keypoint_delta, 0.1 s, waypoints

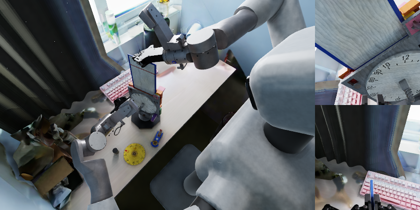R -77 405 446, -78 49 40, 47 2 88, 4. L -121 604 393, 38 35 86, 64 57 -52, 13. Camera 798, 0 85 52, 100 0 0

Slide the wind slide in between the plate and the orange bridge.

R501494499504504503500504495 L500500499503501499497497503
